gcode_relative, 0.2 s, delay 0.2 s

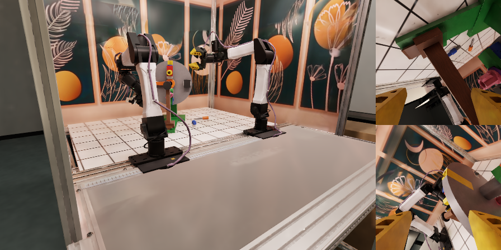R 382 -114 383, 28 96 -6, 49 -20 -85, 69. L 320 165 165, -8 -71 -70, 67 -56 48, 78. Camera -667 608 328, 80 -54 -26, -55 -83 0

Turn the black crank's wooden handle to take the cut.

T1 G91 G1 X25.9 Y-8.4 Z-4.8 A1.7 B3.7 C-0.4 S70.1
T2 G91 G1 X-4.5 Y4.6 Z11.7 A-1.5 B-4.4 C-0.1 S78.7
